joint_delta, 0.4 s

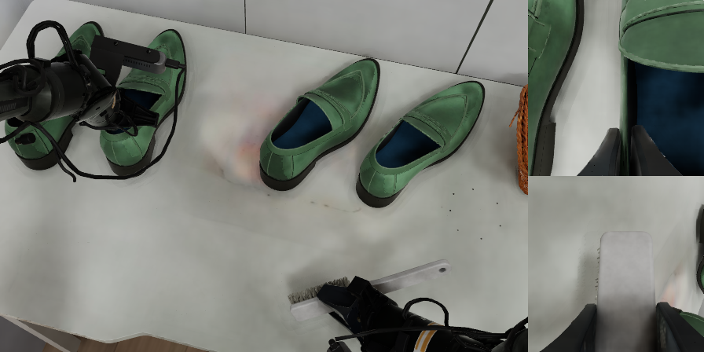R joints 31 113 -17 -35 -59 -92, 216 -48 65, 34 78 -53, 24 47 85, 31. L joints -1 109 -62 40 26 -37, 426 343 81, 40 24 -88, 9 -97 -22, 5. Camera 11 -3 763, 47 11 -88, 23 -97 0

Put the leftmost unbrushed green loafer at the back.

R500500500500500500469 L502521504556471453495
